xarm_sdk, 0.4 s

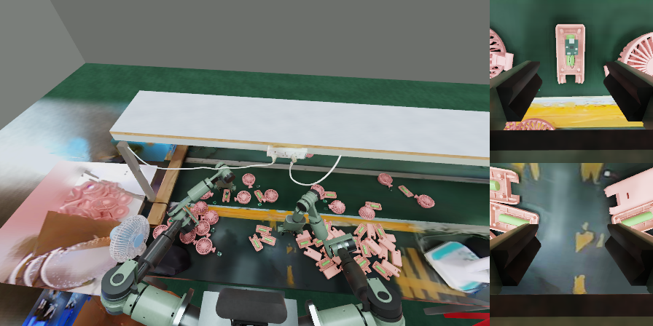R 400 -213 107, 0 1 -100, 0 -100 -1, 60. L 656 179 105, 19 -1 -98, -1 -100 1, 59. Camera -57 21 1251, 64 3 -77, 8 -100 2
right.set_servo_cartesian([399.8, -213.5, 107.4, -179.5, 0.0, -0.3])
right.set_gripper_position(675)
left.set_servo_cartesian([655.6, 179.1, 105.3, 179.6, -10.7, -0.5])
left.set_gripper_position(661)

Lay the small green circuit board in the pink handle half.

right.set_servo_cartesian([399.6, -213.4, 107.3, -179.5, 0.1, -0.2])
right.set_gripper_position(686)
left.set_servo_cartesian([651.3, 181.1, 109.4, 180.2, -11.7, -0.6])
left.set_gripper_position(735)
